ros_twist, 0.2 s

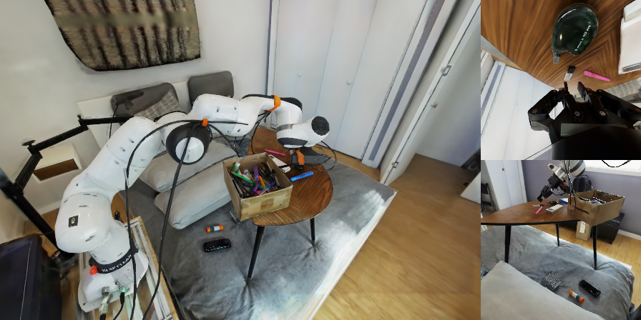R 845 0 45, 40 59 -71, -82 57 0, 27. Camera 135 -536 575, 47 66 -58, 81 -58 0

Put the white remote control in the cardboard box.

twist: {linear: {x: 0.000, y: 0.000, z: 0.000}, angular: {x: 0.00, y: 0.00, z: 0.00}}
gripper: {position: 0.028}
